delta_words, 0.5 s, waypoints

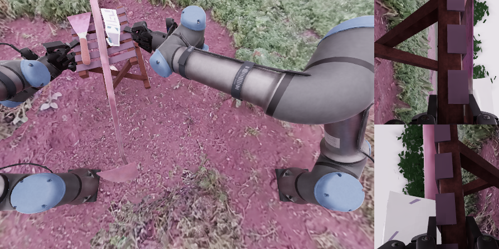R -232 492 517, -94 0 35, 0 100 0, 27. L -427 496 458, 68 0 73, 0 -100 0, 27. Camera 750, 0 96 27, 100 0 0

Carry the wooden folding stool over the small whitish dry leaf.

R left 54 up 1 away 39 tipaway 0 close 27 L left 58 away 35 ccw 1 tipleft 1 close 27
